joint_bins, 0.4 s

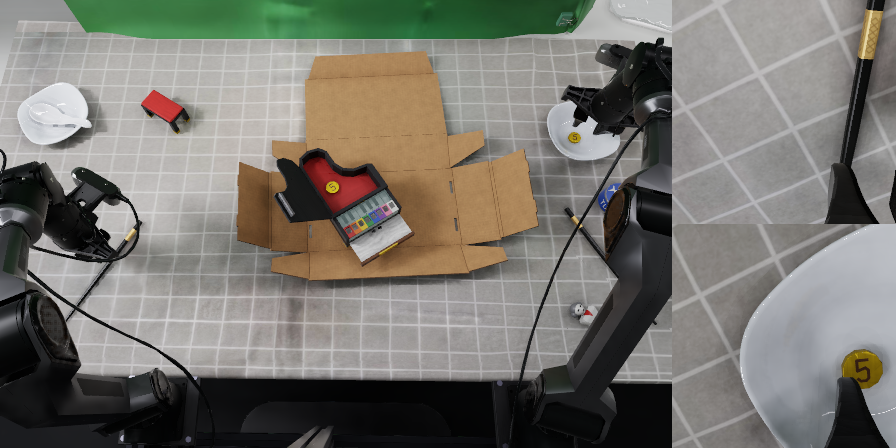R joints -16 128 -110 1 65 9, 484 -430 61, 19 -6 -98, -42 -91 -3, 32. L joints 23 92 -55 4 61 52, 235 419 61, -8 5 -100, -50 -87 0, 21. Camera 2 2 856, 34 2 -94, 2 -100 -2

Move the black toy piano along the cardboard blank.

149 120 132 128 130 125 82 128 128 128 128 128 128 54
